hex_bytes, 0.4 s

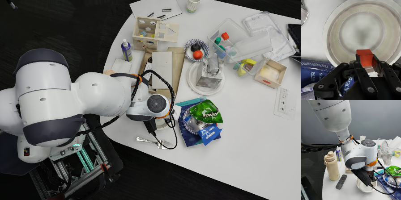R 77 1014 223, 15 98 12, -44 -4 90, 28. Camera 1076, 0 96 28, 100 0 0

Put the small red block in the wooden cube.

700A2459B8348C47D4FFD
